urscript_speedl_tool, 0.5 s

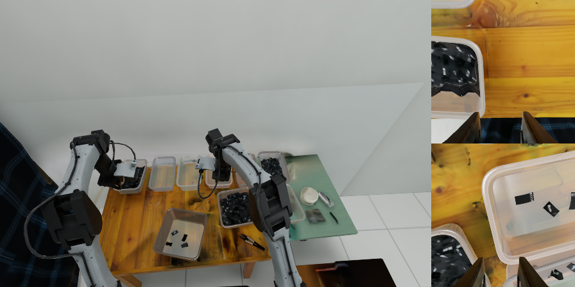R -3 773 523, -8 98 16, 15 -15 98, 27. L -403 738 475, 6 100 4, 6 4 -100, 32. Camera 887, -2 74 68, 100 3 0

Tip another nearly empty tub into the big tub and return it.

speedl(in_tool([0.015, 0.015, 0.016, 0.03, -0.03, -0.22]), a=5) # right
rq_move(188) # right
speedl(in_tool([0.000, 0.001, 0.001, 0.00, 0.00, 0.00]), a=5) # left
rq_move(172) # left
